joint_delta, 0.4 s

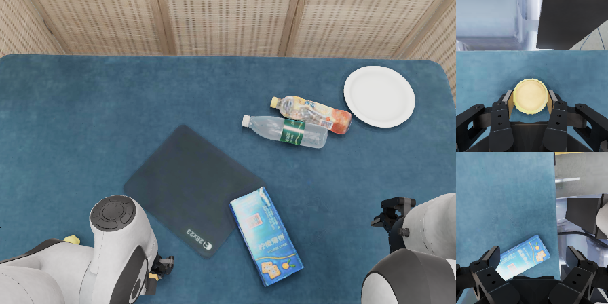R joints 1 -40 -1 -154 0 112 44, 323 -248 293, -3 1 -100, -100 -1 3, 85. L joints -35 -1 20 -171 -12 155 125, 239 178 24, -26 -3 -97, -12 99 0, 43. Camera 250 8 867, 35 3 -94, 13 -99 2

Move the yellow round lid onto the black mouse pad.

L538466513591566377470460
